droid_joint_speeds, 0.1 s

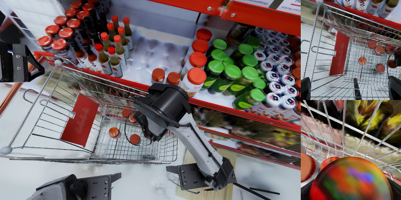R joints 42 147 42 47 29 26, 319 -55 -172, 67 -6 -74, 7 -99 14, 65. L joints 11 76 98 -83 6 12, 275 265 319, 49 -1 -87, -5 -100 -1, 87. Camera 56 6 562, 44 -10 -89, -11 -99 5

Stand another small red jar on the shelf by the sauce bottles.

[0.11, -1.02, -0.26, -0.54, -0.16, -0.19, 0.59, 0.00, 0.00, 0.00, 0.00, 0.00, 0.00, 0.12]
